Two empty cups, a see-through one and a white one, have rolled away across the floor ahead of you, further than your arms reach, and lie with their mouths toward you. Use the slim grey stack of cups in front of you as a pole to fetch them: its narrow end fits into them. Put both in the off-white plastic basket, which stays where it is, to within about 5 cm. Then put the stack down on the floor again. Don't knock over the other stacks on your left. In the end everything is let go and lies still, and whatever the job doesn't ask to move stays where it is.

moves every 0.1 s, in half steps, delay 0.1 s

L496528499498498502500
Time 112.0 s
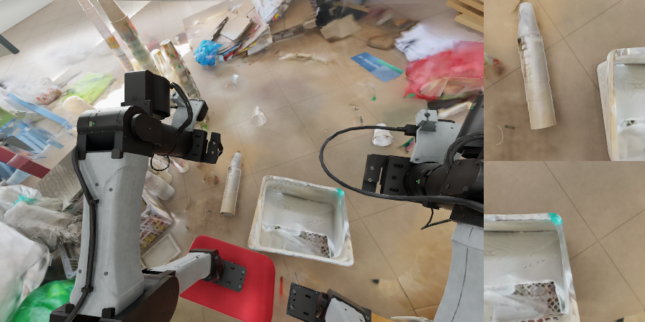C559 R560596289513585550597499476098 L457596317517589543595496470098

L492556499496498501500
L488574496494496501500
L485574492496496501500
L479572491499494504500
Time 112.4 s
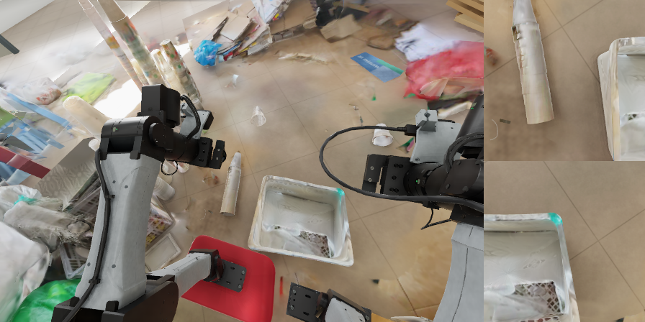C559 R560596289513585550597499476098 L457607318517591539595495470098

L483546491
L483548493499496504500
L480556497500496502500
L479572495497494504500
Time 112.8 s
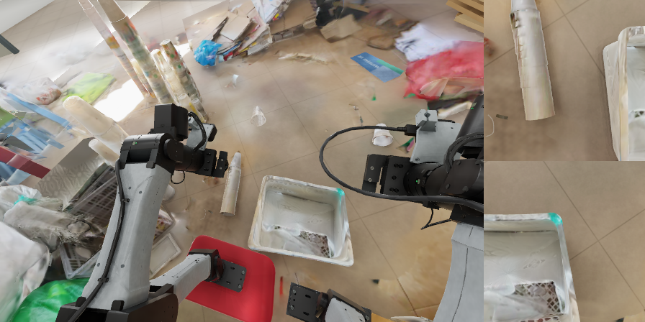C559 R560596289513585550597499476098 L455620317515592537596495472098

L483550493
L482550495500496502500
L480554499502494502500
L479572495497494504500
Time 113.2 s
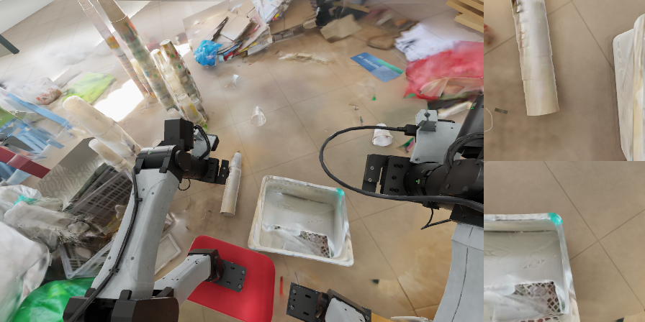C559 R560596289513585550597499476098 L453631316513593535596496474098

L483552493
L482552495498496502500
L482558499500496502500
L481576495495494503500
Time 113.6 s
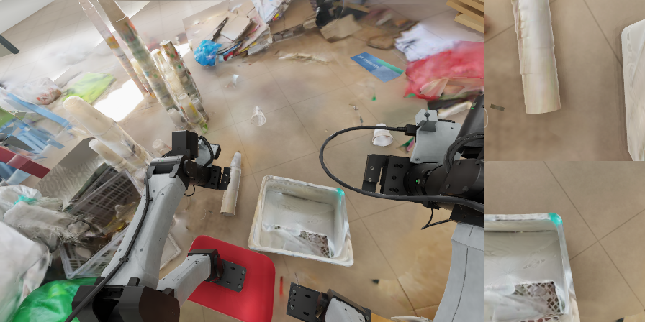C559 R560596289513585550597499476098 L451642316512594533597496475098

L484556496493496503500
L482560495493496503500
L480566499495494503500
L479584495491494503500
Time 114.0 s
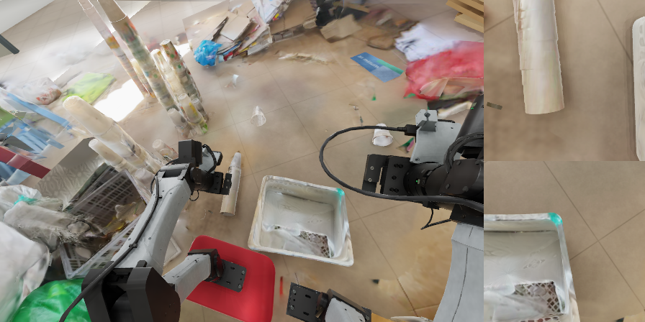C559 R560596289513585550597499476098 L450653316511594531597496477098

L483562493493496503500
L483560493493496503500
L482566497496496501500
L479584493491494503500
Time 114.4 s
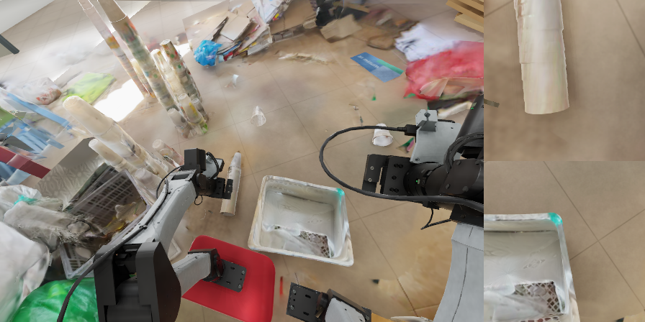C559 R560596289513585550597499476098 L448664316510595529598496479098

L483562489491496503500
L483560491491496503500
L480566499496494501500
L479580493491494503500
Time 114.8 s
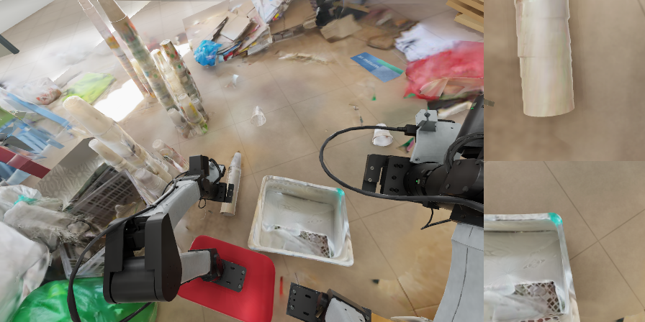C559 R560596289513585550597499476098 L447676316509596526598496481098

L484562485491496503500
L485550490493496503500
L484542496
L484542496496496501500
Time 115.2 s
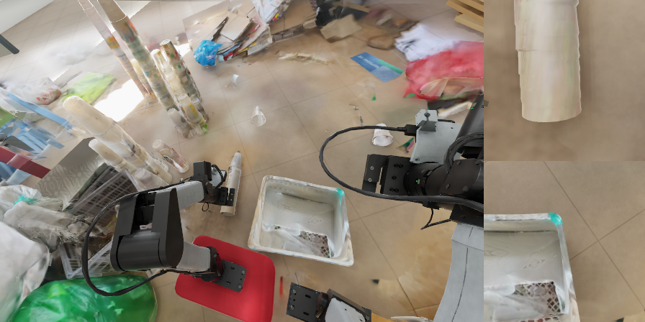C559 R560596289513585550597499476098 L445685315507597523598497482098

L487538492494496501500
L488530496
L488524496
L488522496
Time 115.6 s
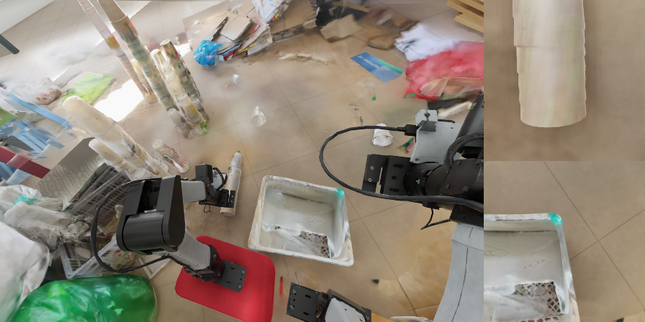C559 R560596289513585550597499476098 L445691314507598521598496483098

L489520494
L489520494498498502500
L489520494
L490516497
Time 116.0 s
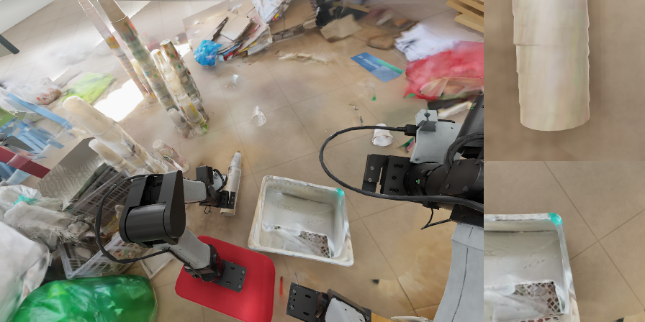C559 R560596289513585550597499476098 L444693314507598520598496483098

L490510497
L490504499
L492502499
L492502499
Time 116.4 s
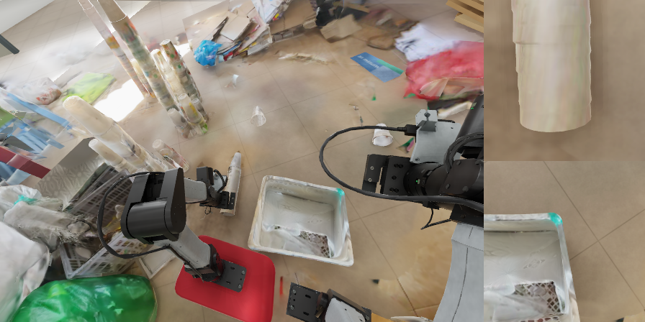C559 R560596289513585550597499476098 L444694313507598520599496483098

L492502499
L494502499
L496502499
hold
hold
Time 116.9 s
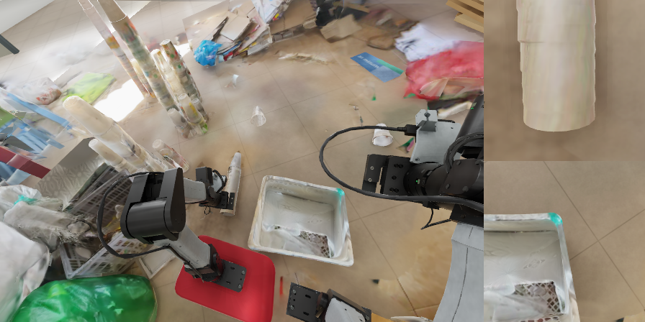C559 R560596289513585550597499476098 L443695313506598520599497484098

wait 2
L498524500498498500500
L498550502
L499572496
L497580493
L497574491496496499500
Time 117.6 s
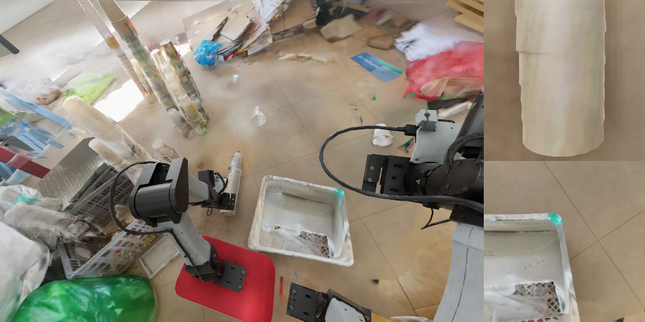C559 R560596289513585550597499476098 L443705315506598521599497484098

L497574493
L498572500
L497566504
L498552514
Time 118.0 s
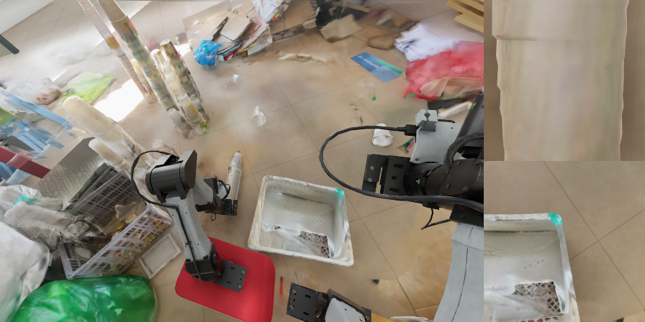C559 R560596289513585550597499476098 L442719311506598517599496485098

L496540524
L497532522
L497524520
L497520518
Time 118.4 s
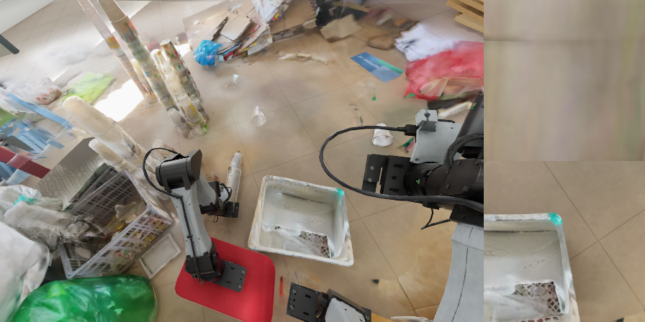C559 R560596289513585550597499476098 L442725312506598517599496486098

L499518520
L499516518
L499516518
L499516518
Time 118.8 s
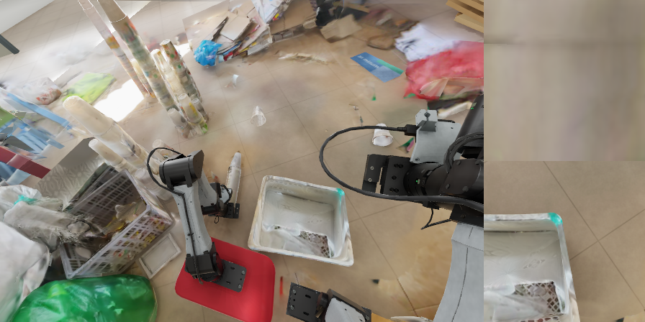C559 R560596289513585550597499476098 L442728312506598518599497486098

L499516518
L499510518
L499506518
L499502520
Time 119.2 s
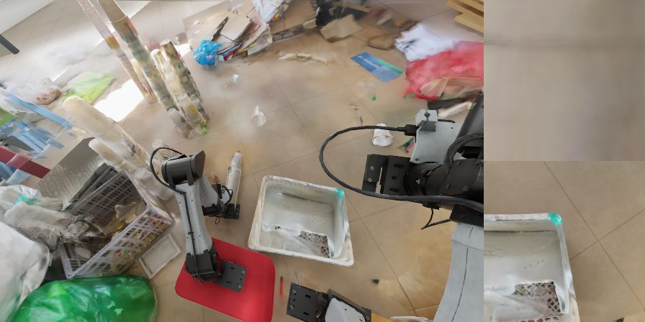C559 R560596289513585550597499476098 L442730311506598517599496486098

L499500520
L499500520
L499500520
L498500514502498500460
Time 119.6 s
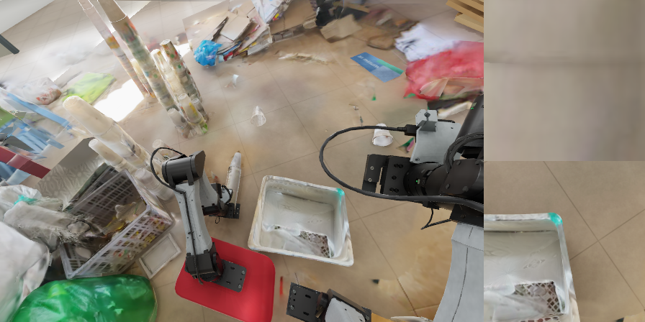C559 R560596289513585550597499476098 L442730313506598519599497486098

L499500506500498500460
L500500500498498500460
L500500500498498500460
L500500500498498500460
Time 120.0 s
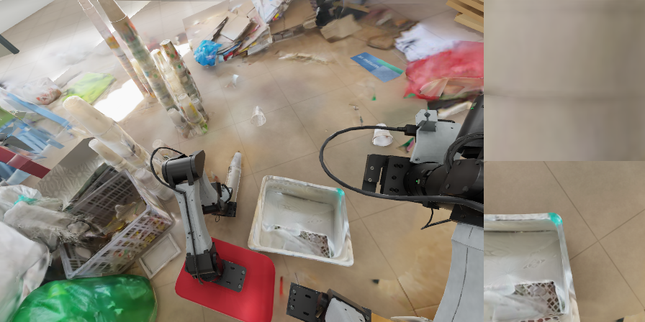C559 R560596289513585550597499476098 L442730314506598519599497486068

L500500500500498500460
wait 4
L507480507
L513458518502500500490
L528450545
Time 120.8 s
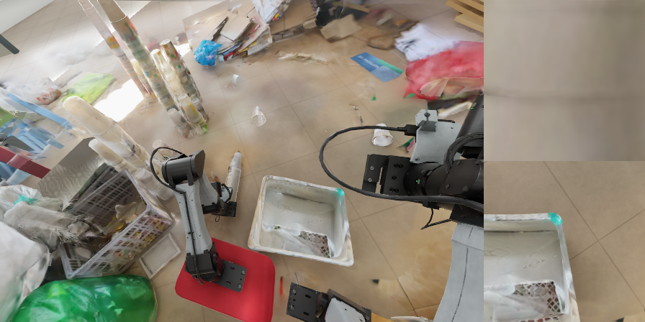C559 R560596289513585550597499476098 L442729314506598517599496487068

L540450569508504499490
L546454588512504500490
L549462602516504498490
L551470607516504498490
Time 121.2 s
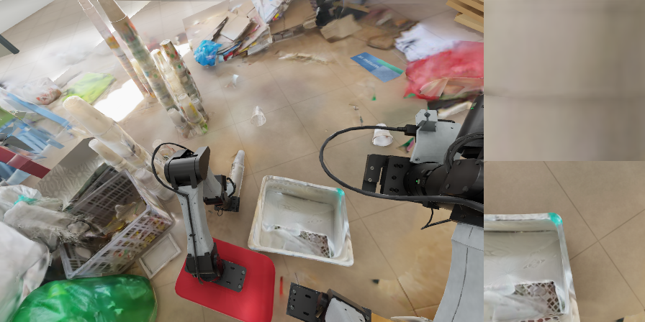C559 R560596289513585550597499476098 L448725320506599514599497485068

L553476607514504498490
L540480581512504498490
L540496571508504499490
L542512559
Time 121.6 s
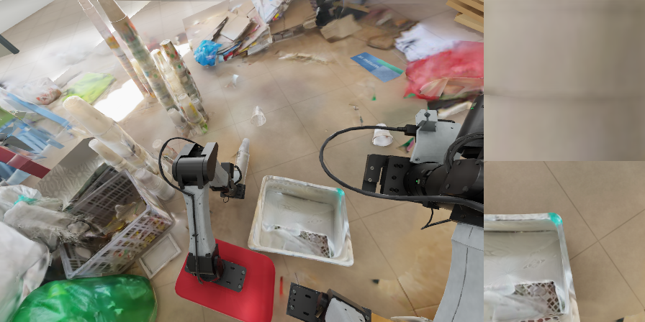C559 R560596289513585550597499476098 L454723333506598519599497484068

L535514548
L530522541502504498490
L523528534
L520526527
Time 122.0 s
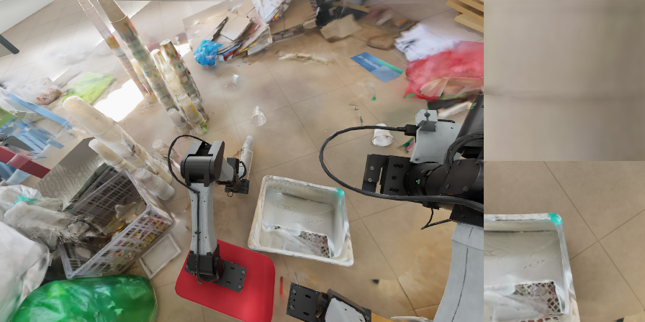C559 R560596289513585550597499476098 L458728340506598518599497484068

L518512517
L514502512
L511500506
L511500506
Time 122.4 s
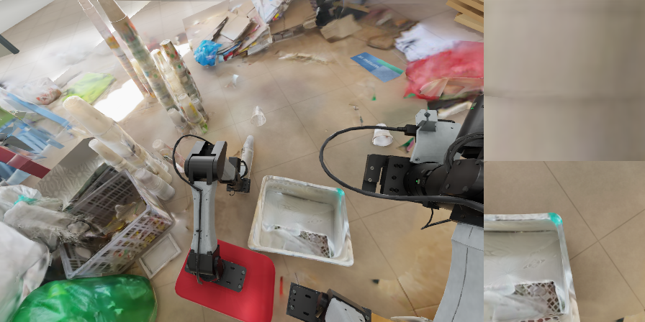C559 R560596289513585550597499476098 L459730342506598518599497484068

L511500506502504500515
L511500506502504500515
L509500505502504500513
L504500501
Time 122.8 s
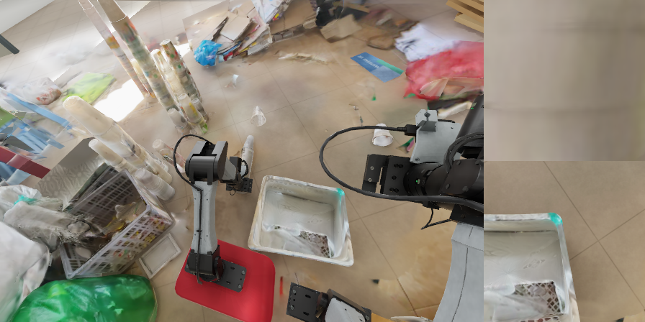C559 R560596289513585550597499476098 L460730342506598519598497483082

hold
hold
L500502500508502499500
L502502502517502496500
L499504490525502496500
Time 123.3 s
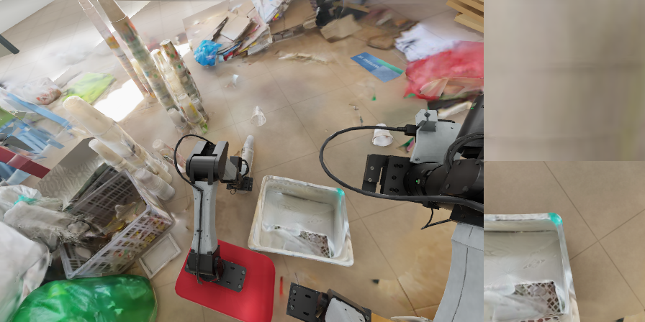C559 R560596289513585550597499476098 L461729345507597525598497482082

L498510475529502494500
L497514469529502494500
L495518465527502494500
L495516467529502494500
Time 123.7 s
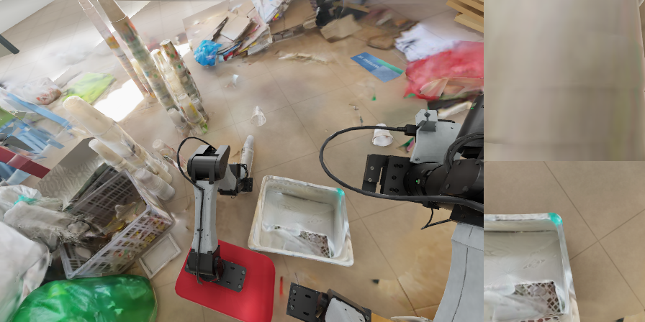C559 R560596289513585550597499476098 L461729348511585551598498482082

L496516471529502494500
L499516478521502495500
L502516486513502496500
L503508492507502497500
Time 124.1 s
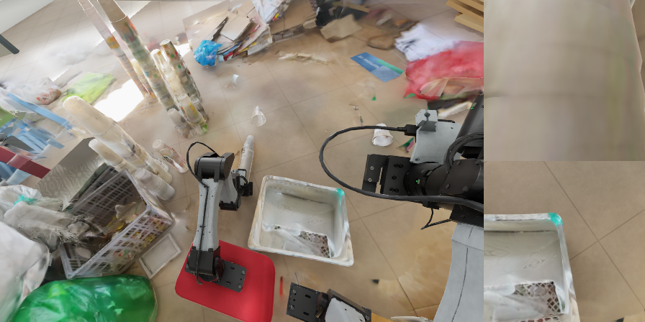C559 R560596289513585550597499476098 L461732348513574566598499481082

L502504498
L503500509
L504496515
L506498517
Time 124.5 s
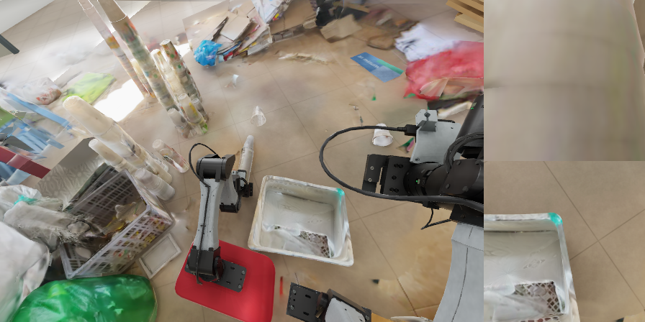C559 R560596289513585550597499476098 L461732349513573567598500481082

L504500513
L504498513
L503498509
L501498504
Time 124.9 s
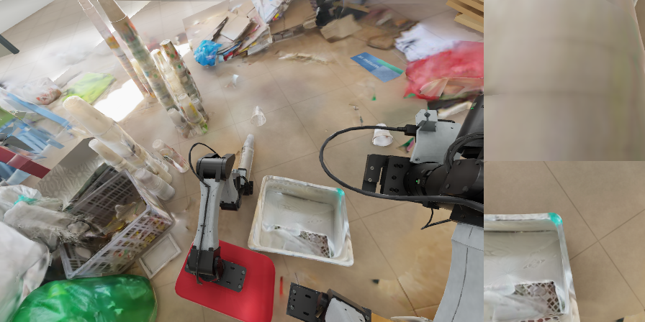C559 R560596289513585550597499476098 L461732350513573567598500481082

hold
hold
L502498500498502498460
L502496500500502498460
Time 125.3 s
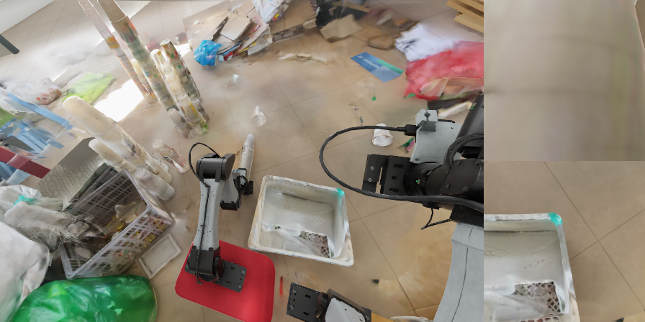C559 R560596289513585550597499476098 L461733350513573567598500481066

L504496501500502498460
L506496501500502498460
L504496501500502498460
L504496501
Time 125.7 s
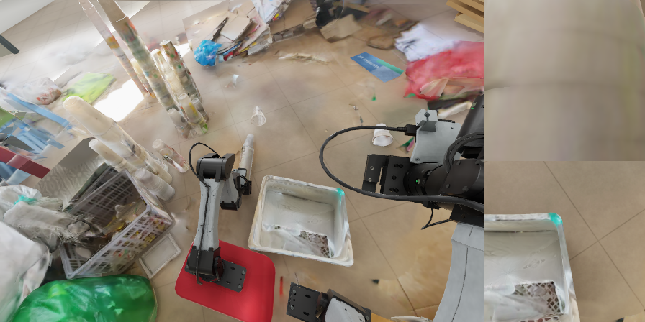C559 R560596289513585550597499476098 L461733350513573567598499481065

L504496501
L504496501
L504496501
L504496501
L502496500
L502496502
hold
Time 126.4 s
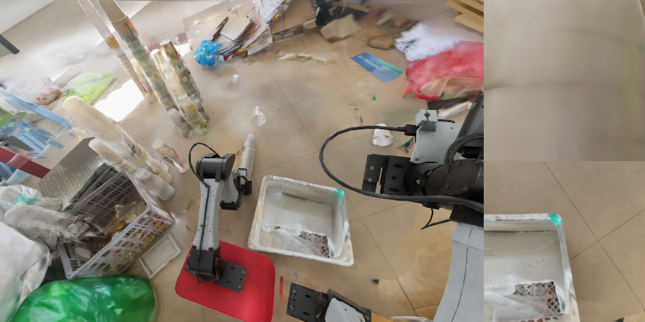C559 R560596289513585550597499476098 L462733350514573567598499481065

L500496502
L498496502
L498496502
hold
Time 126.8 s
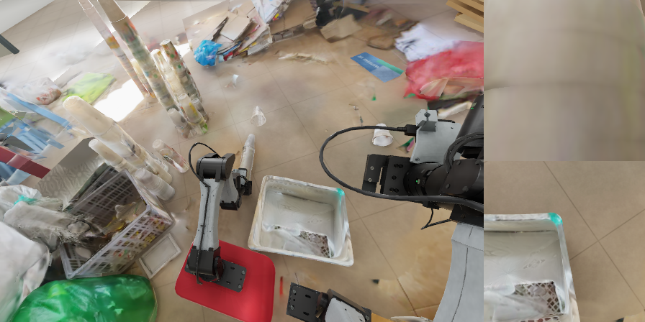C559 R560596289513585550597499476098 L462733350515573566598498480065

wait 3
L499478504
L499458508498500502490
L500430514496500501490
L502406527
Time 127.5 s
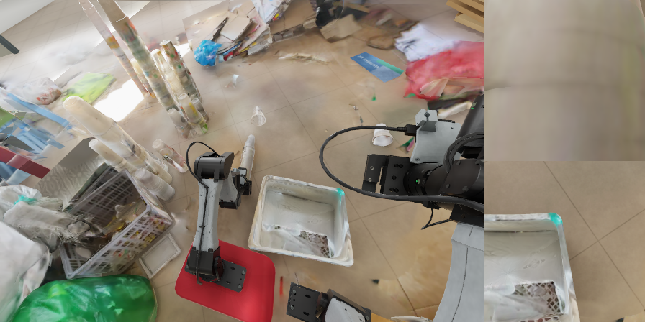C559 R560596289513585550597499476098 L462729348514578561598498480065

L511392532500498502490
L518390529495496503490
L530402519487492504490
L538414514483488506490
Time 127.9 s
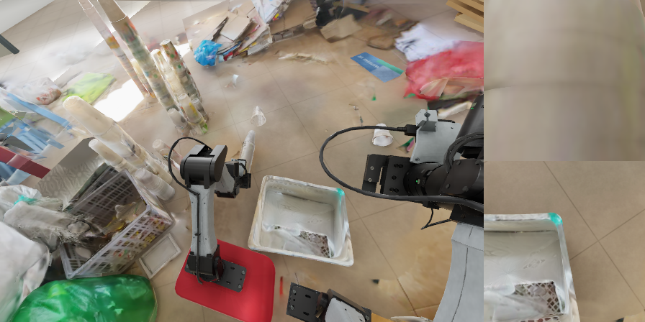C559 R560596289513585550597499476098 L464714350515582555598496479065

L544430529485484506490
L544434557491482507490
L532456586505482505490
L519476592516484502490
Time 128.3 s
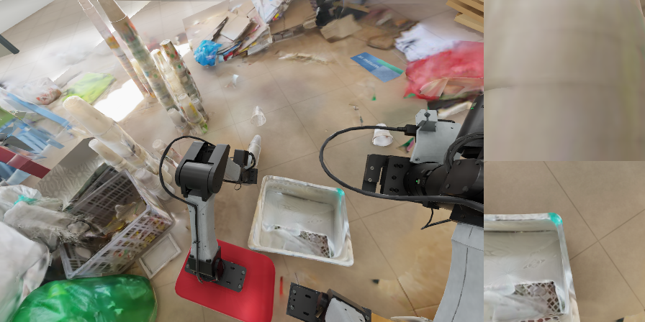C559 R560596289513585550597499476098 L473705350511591540598495482065

L506498584516488502490
L497518548505490505490
L493532533501492506490
L493530533501492506490
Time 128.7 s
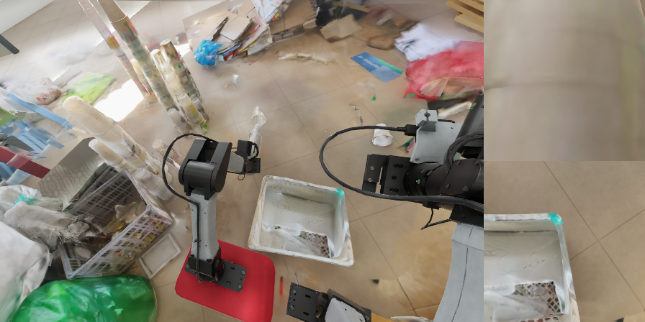C559 R560596289513585550597499476098 L476703358512589545599495484065

L494526540505492507490
L494522538505494507490
L493522535505494507490
L495522536505494507490
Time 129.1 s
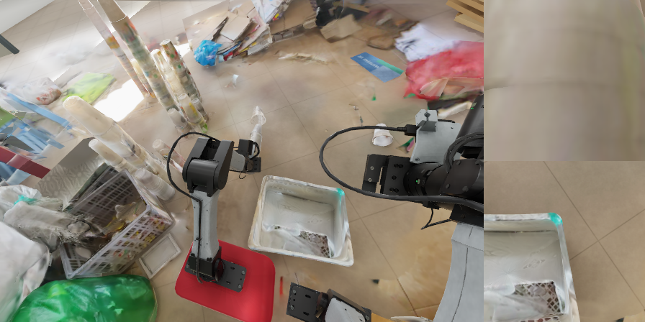C559 R560596289513585550597499476098 L476705361512588545599495485065

L495522534505494507490
L493522531505494507490
L492520527503494507490
L491516523503494507490
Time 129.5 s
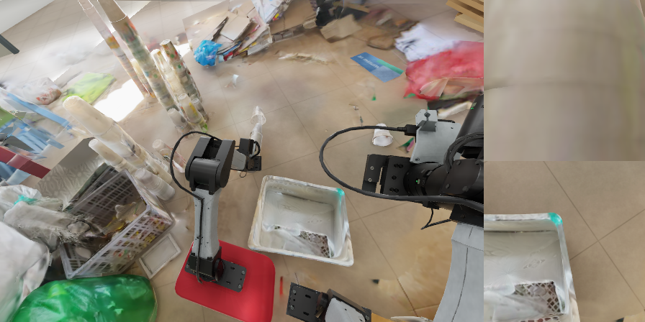C559 R560596289513585550597499476098 L477706363512588546599495485065

L491514521503494507490
L491514519503494507490
L491514519503494507490
L491514519503494507490
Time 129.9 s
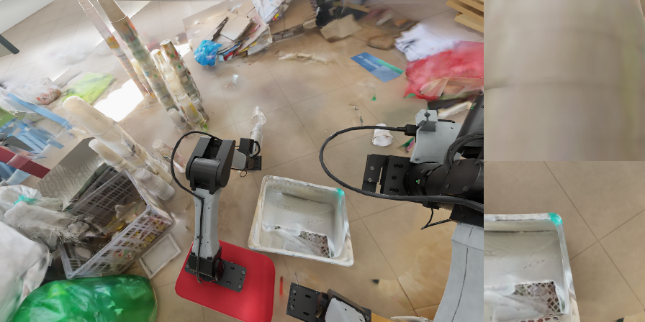C559 R560596289513585550597499476098 L477707364511588546599495485065

L492512513503494505490
L493506507
L497502508
L499498508
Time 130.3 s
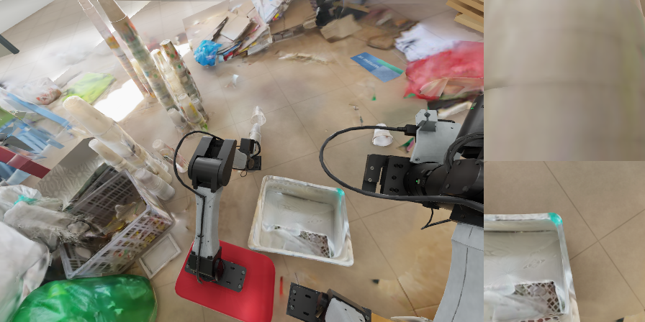C559 R560596289513585550597499476098 L476709365508588546599498487065

L501498506
hold
hold
hold
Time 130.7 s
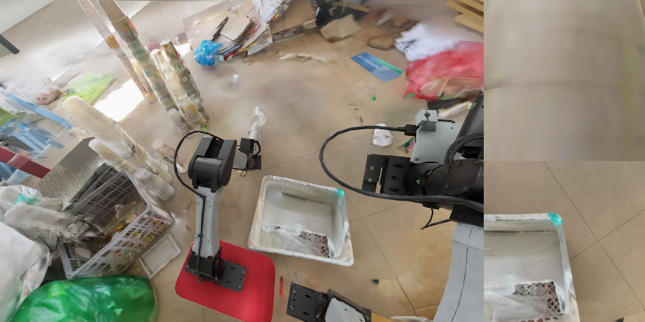C559 R560596289513585550597499476098 L476708366508588548599498488065

L503502505
L504504511
L505508521502502500490
L504512527
L505516531502502500490
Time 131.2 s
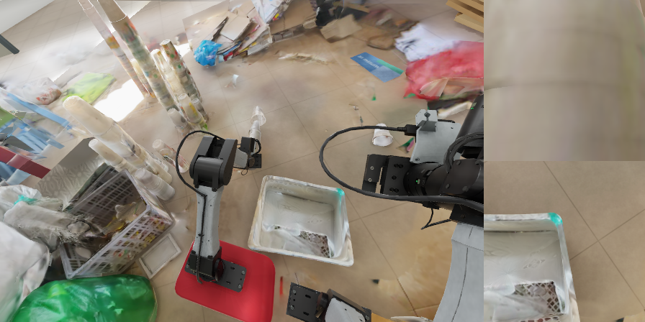C559 R560596289513585550597499476098 L477709369508587549599498488065

L507520535504502501490
L507522537
L504522541504504501490
L502522543506504501490
